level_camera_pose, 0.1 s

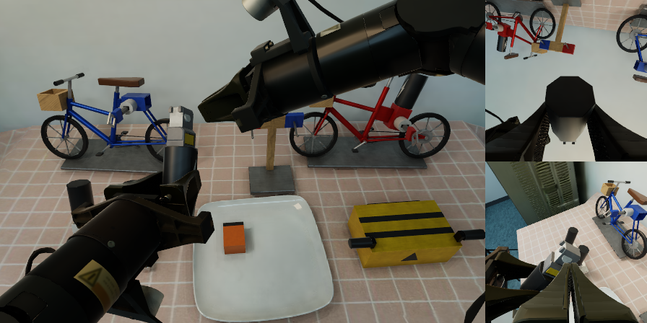R -37 204 282, -85 49 20, 32 18 93, 0. L -81 267 226, 32 31 89, -94 22 26, 36. Camera 541, -2 72 70, 100 2 0
R491551320415549520532518593000 L480567306532531589406522526036

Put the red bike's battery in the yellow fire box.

R494550319415549519531518593000 L480567307532531589406522526000
